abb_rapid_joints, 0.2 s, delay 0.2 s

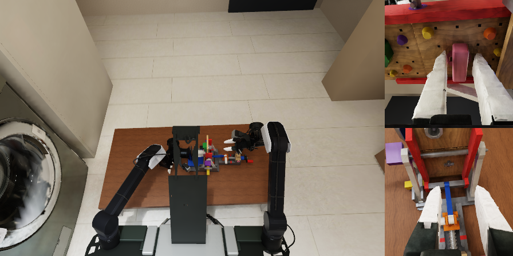R joints -1 110 -69 6 59 -75, 400 -190 452, 14 87 -47, 99 -15 2, 34. L joints -26 157 -98 -65 -66 118, 398 -65 362, -8 -100 4, 8 -5 -100, 29. Camera -175 -26 1455, 57 1 -82, 0 -100 -2
T_ROB_R: MoveAbsJ [-0.8,109.9,-68.9,5.7,58.8,-75.3], vmax, fine, tool0;
T_ROB_R: g_MoveTo 33.9;
T_ROB_L: MoveAbsJ [-26.2,156.8,-98.3,-64.8,-66.3,118.3], vmax, fine, tool0;
T_ROB_L: g_MoveTo 28.7;

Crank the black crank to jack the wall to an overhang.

T_ROB_R: MoveAbsJ [-10.9,112.3,-77.3,23.8,48.5,-92.7], vmax, fine, tool0;
T_ROB_R: g_MoveTo 34.4;
T_ROB_L: MoveAbsJ [-22.0,147.3,-85.4,-69.1,-70.1,116.8], vmax, fine, tool0;
T_ROB_L: g_MoveTo 29.3;
